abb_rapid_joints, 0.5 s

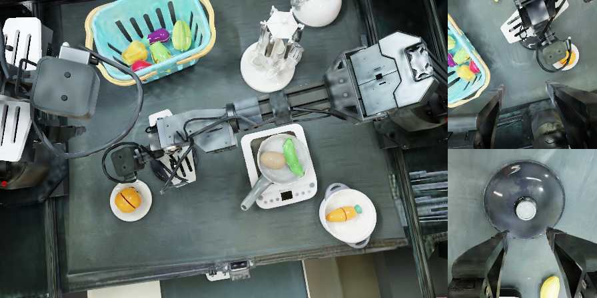R joints 3 44 -35 0 73 -9, -40 103 64, -1 12 -99, 98 22 2, 43. L joints -1 -23 7 0 90 14, 7 194 322, 0 -25 -97, -97 25 -6, 48. Camera -132 11 712, 14 -2 -99, -14 -99 0
T_ROB_R: MoveAbsJ [3.4,44.3,-35.4,0.2,72.8,-8.5], vmax, fine, tool0;
T_ROB_R: g_MoveTo 43.0;
T_ROB_L: MoveAbsJ [-1.0,-22.5,6.9,0.3,90.0,13.8], vmax, fine, tool0;
T_ROB_L: g_MoveTo 47.7;

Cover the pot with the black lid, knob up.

T_ROB_R: MoveAbsJ [3.2,43.8,-36.6,0.4,72.4,-9.2], vmax, fine, tool0;
T_ROB_R: g_MoveTo 44.1;
